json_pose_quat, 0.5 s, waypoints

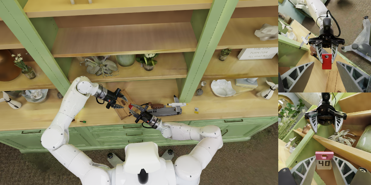R 458 45 245, 50 79 35, 57 -61 55, 29. L 450 89 311, -10 -72 -69, -58 60 -55, 45. Camera -85 4 1265, 54 -2 -84, -7 -100 -2
{"right": {"position": [0.458, 0.045, 0.245], "rotation": [0.154, -0.389, -0.414, -0.809], "gripper": 0.029}, "left": {"position": [0.450, 0.089, 0.311], "rotation": [0.161, 0.261, -0.881, 0.361], "gripper": 0.045}}

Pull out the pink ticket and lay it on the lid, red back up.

{"right": {"position": [0.459, 0.048, 0.253], "rotation": [0.157, -0.376, -0.420, -0.811], "gripper": 0.000}, "left": {"position": [0.450, 0.088, 0.311], "rotation": [0.161, 0.260, -0.881, 0.360]}}
